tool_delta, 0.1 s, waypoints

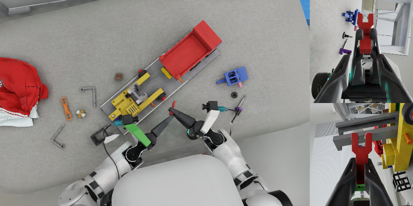R 64 939 64, -81 0 58, -9 99 -14, 9. L 43 934 39, 70 19 69, 14 -98 13, 27. Camera 1023, 1 100 9, 100 -1 0

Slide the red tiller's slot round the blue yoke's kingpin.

R500500500500500500491 L500501506500500501499
